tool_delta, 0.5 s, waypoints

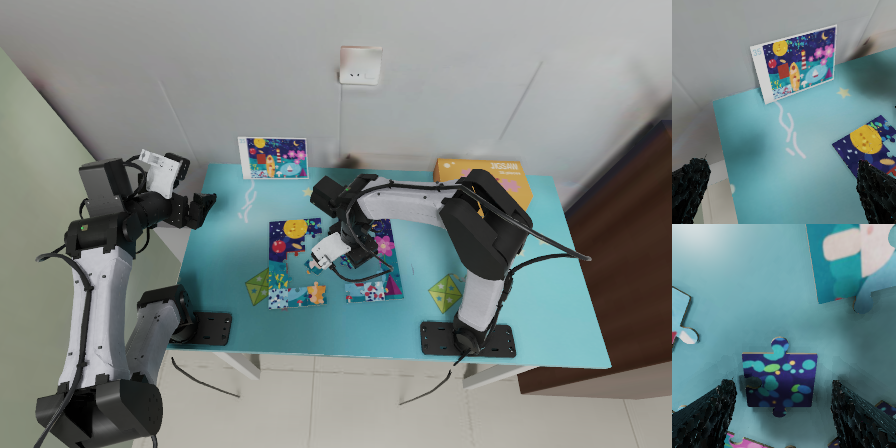R 43 806 381, -1 100 1, -58 -1 81, 62. L -290 628 438, 36 57 74, 90 -1 -43, 94. Camera 826, 1 87 50, 100 -1 0

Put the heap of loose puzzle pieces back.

R499498506502499500499 L500500500
